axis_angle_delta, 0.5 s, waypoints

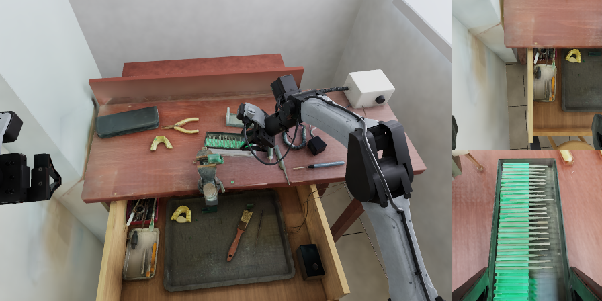R 526 -71 50, 14 71 -69, 98 -20 -2, 59. L 271 348 318, 46 -1 -89, -1 -100 1, 98. Camera -2 50 727, 59 -7 -81, -12 -99 0

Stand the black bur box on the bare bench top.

right position: 1.3 10.0 8.6; rotation: 0.05 -0.08 -1.00 13.3; gripper: 4.8
left position: 0.0 0.0 0.0
